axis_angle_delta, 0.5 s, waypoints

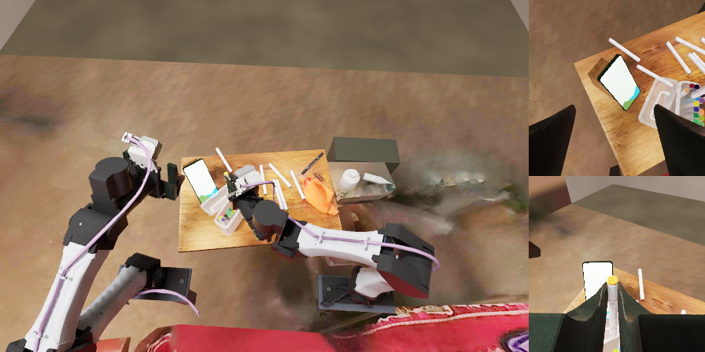R 238 83 269, 81 59 6, 59 -81 -4, 9. L 240 243 275, 86 -27 -43, -30 -95 1, 83. Camera -116 -26 954, 47 2 -88, 5 -100 1

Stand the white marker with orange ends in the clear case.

right position: 0.1 -0.2 -0.1; rotation: 0.32 0.51 -0.80 0.5; gripper: 0.0
left position: -0.2 0.1 0.9; rotation: 0.18 -0.93 -0.31 1.6; gripper: 8.4
